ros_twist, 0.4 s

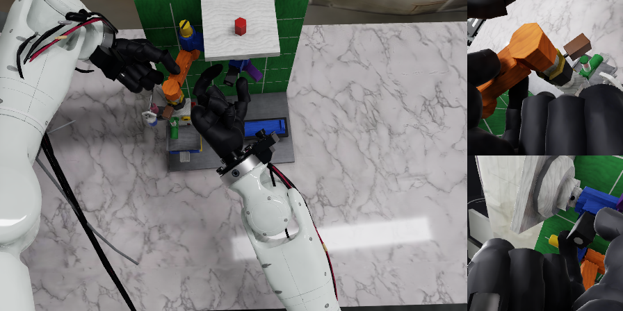R 546 -23 345, 93 -36 1, -32 -82 -47, 30, tips -17 -137 198, -6 -170 192, -30 -137 94, -13 -136 82, 2 -128 80. L 574 71 303, -30 -95 3, 3 -4 -100, 19, tips -28 152 184, -19 169 179, -29 139 86, -18 136 76, 1 130 70. Camera 165 -24 1124, 29 0 -96, -2 -100 0

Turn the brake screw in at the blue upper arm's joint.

right_twist: {linear: {x: 0.001, y: 0.001, z: -0.001}, angular: {x: 0.00, y: 0.00, z: 0.00}}
right_gripper: {position: 0.034}
right_thumb: {thumb_x: 0.000, thumb_y: 0.000, thumb_z: 0.000}
right_index: {index_x: 0.000, index_y: 0.000, index_z: 0.000}
right_middle: {middle_x: 0.000, middle_y: 0.000, middle_z: 0.000}
right_ring: {ring_x: 0.000, ring_y: 0.000, ring_z: 0.000}
right_little: {little_x: 0.000, little_y: 0.000, little_z: 0.000}
left_twist: {linear: {x: 0.000, y: 0.000, z: 0.000}, angular: {x: 0.00, y: 0.00, z: 0.00}}
left_gripper: {position: 0.036}
left_thumb: {thumb_x: 0.000, thumb_y: 0.000, thumb_z: 0.000}
left_index: {index_x: 0.000, index_y: 0.000, index_z: 0.000}
left_middle: {middle_x: 0.000, middle_y: 0.000, middle_z: 0.000}
left_ring: {ring_x: 0.000, ring_y: 0.000, ring_z: 0.000}
left_little: {little_x: 0.000, little_y: 0.000, little_z: 0.000}
